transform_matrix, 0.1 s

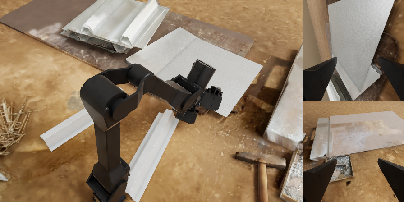R 351 -257 294, 77 -3 -64, -2 -100 2, 86. L 426 284 77, 74 24 -62, -60 -18 -78, 85. Camera -114 -11 723, 47 44 -76, 68 -73 0
right matrix: 0.636 -0.017 0.772 0.351 0.008 -1.000 -0.029 -0.257 0.772 0.024 -0.635 0.294; gripper: 0.086
left matrix: 0.299 -0.598 0.743 0.426 -0.954 -0.175 0.243 0.284 -0.015 -0.782 -0.623 0.077; gripper: 0.085

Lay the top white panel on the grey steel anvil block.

right matrix: 0.635 -0.018 0.772 0.351 0.006 -1.000 -0.029 -0.257 0.772 0.023 -0.635 0.294
left matrix: 0.308 -0.596 0.742 0.426 -0.951 -0.188 0.245 0.287 -0.006 -0.781 -0.625 0.077; gripper: 0.086
